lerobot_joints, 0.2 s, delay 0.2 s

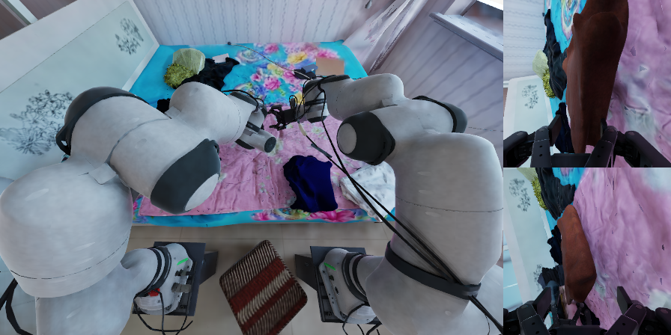R joints 11 54 -7 -80 88 115 -29, 739 -62 100, 16 90 -41, -26 -36 -90, 89. L joints -50 42 20 -104 80 134 -48, 683 127 101, 73 52 -45, -37 -26 -89, 57. Camera 75 5 715, 48 3 -88, 3 -100 -2
{"right_j1.pos": 11.4, "right_j2.pos": 54.5, "right_j3.pos": -6.9, "right_j4.pos": -80.1, "right_j5.pos": 87.8, "right_j6.pos": 114.8, "right_j7.pos": -28.9, "right_grip.pos": 100, "left_j1.pos": -49.7, "left_j2.pos": 42.0, "left_j3.pos": 20.2, "left_j4.pos": -103.7, "left_j5.pos": 79.9, "left_j6.pos": 133.8, "left_j7.pos": -47.8, "left_grip.pos": 64}

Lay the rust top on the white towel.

{"right_j1.pos": 8.7, "right_j2.pos": 58.5, "right_j3.pos": -1.2, "right_j4.pos": -80.5, "right_j5.pos": 97.6, "right_j6.pos": 113.5, "right_j7.pos": -37.2, "right_grip.pos": 100, "left_j1.pos": -49.8, "left_j2.pos": 42.0, "left_j3.pos": 20.3, "left_j4.pos": -103.7, "left_j5.pos": 79.8, "left_j6.pos": 133.8, "left_j7.pos": -47.8, "left_grip.pos": 64}
